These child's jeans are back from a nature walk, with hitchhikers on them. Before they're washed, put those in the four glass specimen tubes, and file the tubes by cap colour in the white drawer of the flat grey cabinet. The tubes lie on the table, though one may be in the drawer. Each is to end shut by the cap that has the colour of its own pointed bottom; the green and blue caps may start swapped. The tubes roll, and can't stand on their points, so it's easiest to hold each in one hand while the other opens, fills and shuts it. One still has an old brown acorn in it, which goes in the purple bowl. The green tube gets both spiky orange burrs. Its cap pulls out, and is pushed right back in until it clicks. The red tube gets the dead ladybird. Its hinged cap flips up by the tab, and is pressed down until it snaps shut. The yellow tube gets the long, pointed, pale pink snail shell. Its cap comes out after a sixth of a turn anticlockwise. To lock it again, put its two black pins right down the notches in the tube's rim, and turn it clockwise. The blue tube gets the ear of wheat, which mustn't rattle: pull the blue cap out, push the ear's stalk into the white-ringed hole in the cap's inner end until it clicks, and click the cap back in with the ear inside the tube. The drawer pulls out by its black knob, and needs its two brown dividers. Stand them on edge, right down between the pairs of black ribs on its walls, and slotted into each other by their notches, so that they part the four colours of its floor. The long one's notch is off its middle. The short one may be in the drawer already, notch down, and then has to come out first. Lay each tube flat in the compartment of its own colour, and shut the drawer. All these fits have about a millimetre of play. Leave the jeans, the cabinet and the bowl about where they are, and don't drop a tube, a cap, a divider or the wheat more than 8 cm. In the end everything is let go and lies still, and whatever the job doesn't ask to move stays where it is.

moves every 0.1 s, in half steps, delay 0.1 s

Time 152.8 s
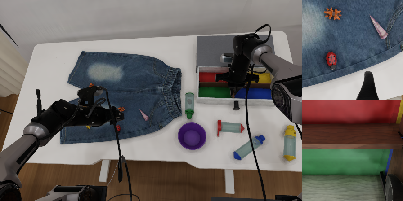C564 R552704347497597475600500490004 L447675316536589528593464495053

R500528500
R500530500
R498524498
R498518498
R500514498
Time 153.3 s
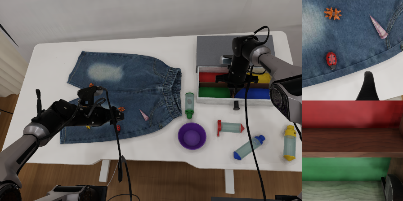C564 R552707347497596474600500491004 L447675316536589528593464495053

R498514498
R498514498
R500512498
R500508498
R500506500
R500506500
R500506500
R500504500
R500504500
R502504500
R502504500
R502504500
R500504498
R500504498
R500504498498500500519
R502504500498500500519
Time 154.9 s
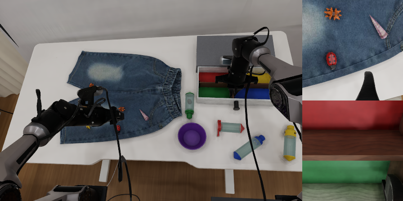C564 R553709346497596472600500491015 L447675316536589528593464495053

R500502502500500500513
R499488510
R497482514506500502500
R499482514
R499484512
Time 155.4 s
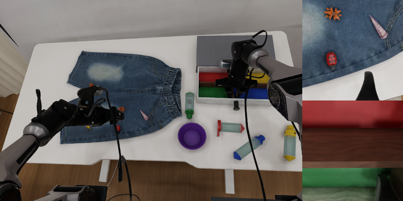C564 R553710345498596471600500491022 L447675316536589528593464495053

R499462512516500503500
R497442510524500507500
R498430506532500508500
R498430506535500510500
R500458502522500507500
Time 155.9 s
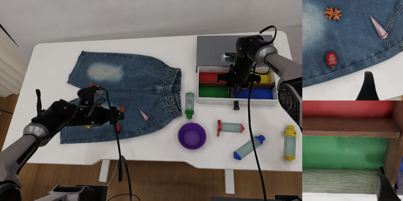C564 R552697347493599488599506492022 L447675316536589528593464495053

R502482502510502503500
hold
R504506498
R504506498
R504506498
R504506498
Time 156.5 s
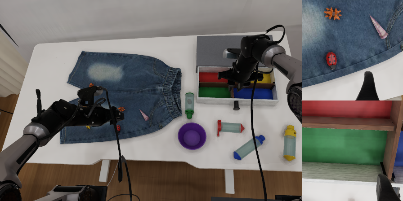C564 R552696347492599491599507492022 L447675316536589528593464495053

R504504500
hold
hold
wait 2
R495500488502484500500
R491500478504468500500
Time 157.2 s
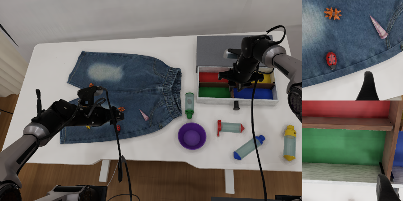C564 R552696347492599491599507492022 L447675316536589528593464495053

R486496471506454498507
R484492471508448498507
R482492469508446498507
R484492469508444498500
R486494469508444498505
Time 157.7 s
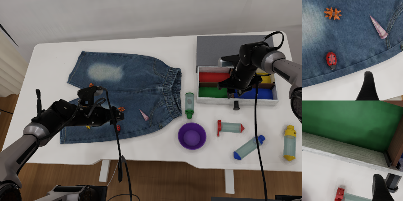C564 R550696339494599492596508526032 L447675316536589528593464495053

R488494469508444498500
R488494469508446498506
R490494466506446498500
R490494466506446498506
R490494466506444498500
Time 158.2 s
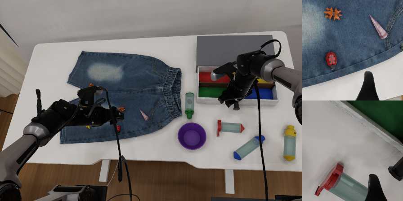C564 R548695333496600493584507554040 L447675316536589528593464495053

R490494466508444498505
R492494466508444498500
R492496466506444498505
R494496466506444498500
R494496464506444498506
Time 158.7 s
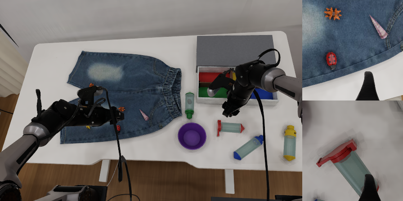C564 R547695325498600495557505582049 L447675316536589528593464495053

R496496464506446498500
R496498466506448498505
R497498472506454498500
R497498476504460498500
R497496486504472498500
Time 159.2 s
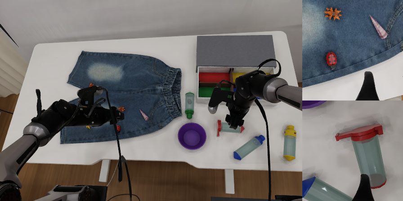C564 R547695318499600497531503595054 L447675316536589528593464495053

R497498488504476498500
R497498486504476498500
R497498482504472498500
R499498482502470498500
R497498486502476498500
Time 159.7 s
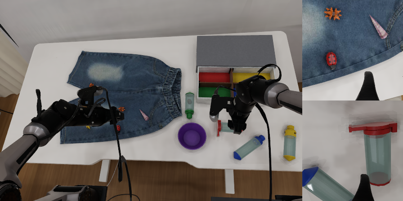C564 R547695315500600498518502598054 L447675316536589528593464495053

R498498492502484498500
R498498496502490498500
R498496500502492498500
R498496500502494500500
R498498500502494500500
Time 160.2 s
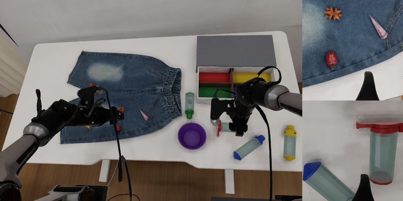C564 R547695315500600499514501599054 L447675316536589528593464495053

hold
hold
hold
hold
hold
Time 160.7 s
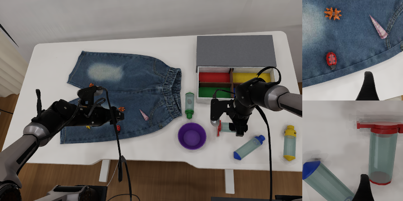C564 R546694315500600499512501599054 L447675316536589528593464495053

R500528500
R500550500
R500564500
R502560498
R502550498
R502542500
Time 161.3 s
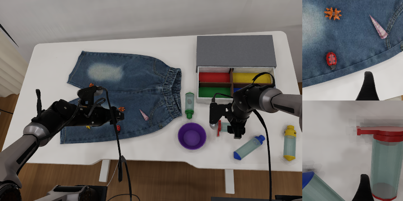C564 R546703315500600500512500599054 L447675316536589528593464495053

R502538498
R502534498
R504530496
R504528496
R504528496
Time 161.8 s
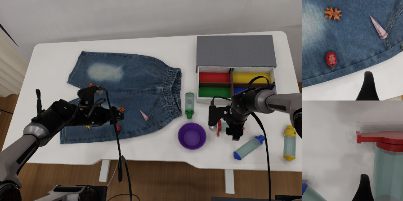C564 R546708315500600501512499599054 L447675316536589528593464495053

R504528496
R504522496
R504516496
R504512496
R504510496
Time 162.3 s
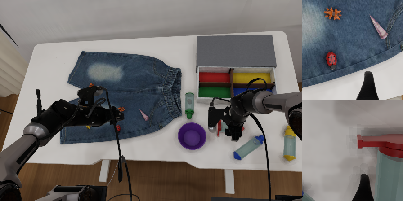C564 R546711315500600501512499599054 L447675316536589528593464495053

R504510496
R504510496
R504508496
R502504498
hold
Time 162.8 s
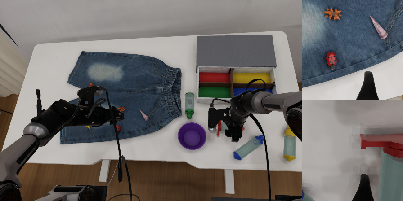C564 R546712315500600500512500599054 L447675316536589528593464495053

hold
hold
R500500500500498498460
R500500500500498498460
R500500500500500500460
R500500500500502500467
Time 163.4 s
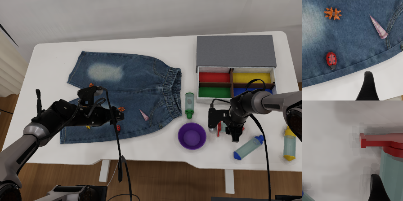C564 R546712315501600500511500599035 L447675316536589528593464495053

R500500500500502500467
R500500500500502500467
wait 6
R498470498 L526498505493504490500
R498440498 L555496509489506483500
R498418500 L573492512487508475500
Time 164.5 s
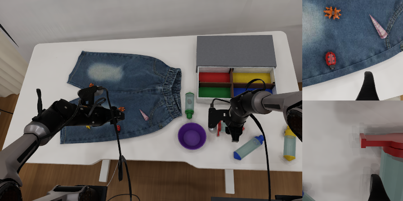C564 R547708314501600500512500599035 L450676317540588525591460496053

R476428503497498512490 L589486511486512471492
R454448506495498524490 L595484509484512469492
R442462507493498528490 L591482509486512471500
R439466511496498532490 L591480507486512471495
R437464517498498532490 L592478505486512469495
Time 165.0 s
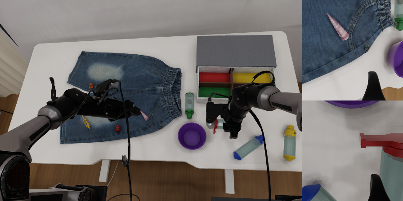C564 R539701315489599496511506599035 L465675320556582514583444497044

R441466519500496532490 L590478503486512469500
R439462521502496532490 L592476503486512469495
R439462523502496534490 L596474503486514469495
R441462523502498534490 L594472501486514469500
R443460525504498534490 L594478499488512471500
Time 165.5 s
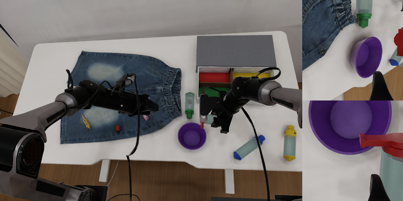C564 R527695318469595496508507599035 L482673321571570502570429499037

R447460527506498532490 L590486497491510472500
R453462526505496528490 L582490496493508476500
R461466522505498524490 L568488496495508480500
R467468520505498520490 L544486498497506486500
R471470520507498518490 L526486497500506492500
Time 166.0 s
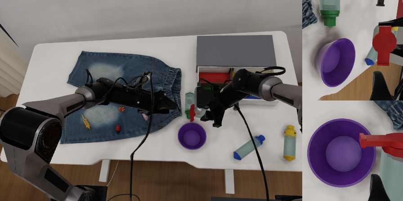C564 R519690322454589498506506600035 L496673321579561496561421502037

R473470519507498518490 L514486497500506494500
R477472517505498516490 L512486495502506496500
R481474517505500514490 L512486495502504496500
R483476515505500514490 L510488493500504496500
R483476515505498514490 L508488496
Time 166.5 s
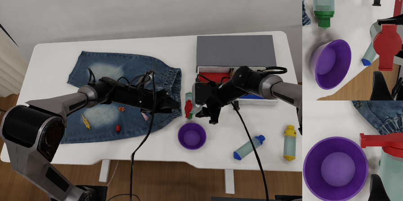C564 R515687325447585501506503600035 L497672321580560495560420501037

R483476515505498514490 L506490498
R485478513503498512490 L504494500
R489482511502498508490
R492484508502500506490
R494486506
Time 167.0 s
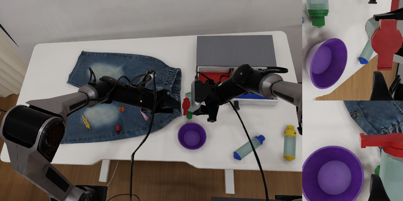C564 R514686326444583501505502600035 L498671321581559494559419501037

R494486504
R494486504
R494486506
R496488504
R498490504
R498492502
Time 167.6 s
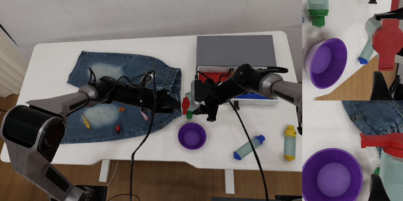C564 R513685326443582501505502600035 L498671321581559494559419501037

R498492502
R500494502
R500496502
hold
hold
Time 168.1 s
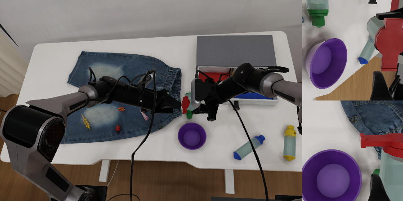C564 R513684326442582502505502600035 L498671321581559494559419501037

hold
L512510497
L520516497
L526520499502500500500
L522526503
L516526505
L514524507
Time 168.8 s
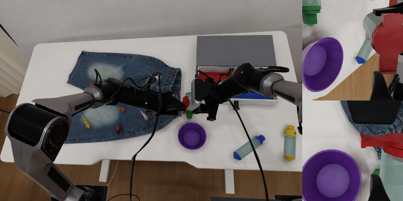C564 R513684326442582502505502600035 L502673319581558493558419500037

L512524507
L512524505
L512522505504498504500
L508520506
L502516508
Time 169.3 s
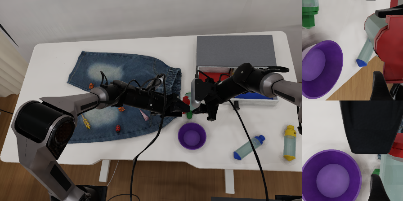C564 R513684326442582502505502600035 L505675319581558494558419499037

L498514508
L496514508
L496514506
L496514506
L498510506
